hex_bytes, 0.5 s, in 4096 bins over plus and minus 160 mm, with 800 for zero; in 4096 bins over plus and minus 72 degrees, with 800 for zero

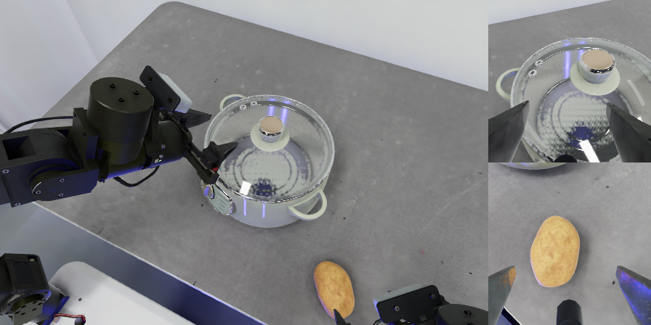R 183 507 53, -16 79 59, 96 -1 27, 88. L -43 395 297, 67 49 56, 63 1 -77, 71. Camera 606, 0 85 52, 100 0 0

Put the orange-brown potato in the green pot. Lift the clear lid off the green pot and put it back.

7E67A585F8457507BA0008E69029537977A6834345
